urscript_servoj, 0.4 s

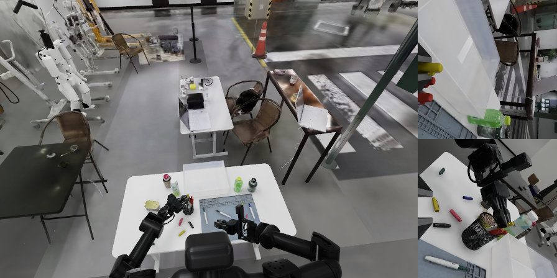R joints -40 -69 79 -124 -90 5 0, 359 -58 195, 40 82 -40, 58 -57 -58, 25. L joints -19 33 -33 -81 30 6 -23, 563 136 133, 68 -67 -30, -70 -71 0, 14. Camera -85 -9 1349, 70 -2 -71, -4 -100 -2
servoj([-0.7045, -1.2019, 1.3779, -2.1680, -1.5683, 0.0851, -0.0046]) # right
rq_move(196) # right
servoj([-0.3310, 0.5820, -0.5724, -1.4168, 0.5246, 0.0991, -0.3971]) # left
rq_move(223) # left

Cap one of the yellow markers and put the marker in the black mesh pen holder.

servoj([-0.7231, -1.2115, 1.3695, -2.1697, -1.5998, 0.1174, -0.0231]) # right
rq_move(194) # right
servoj([-0.3331, 0.5807, -0.5721, -1.4123, 0.5244, 0.0993, -0.3987]) # left
rq_move(185) # left
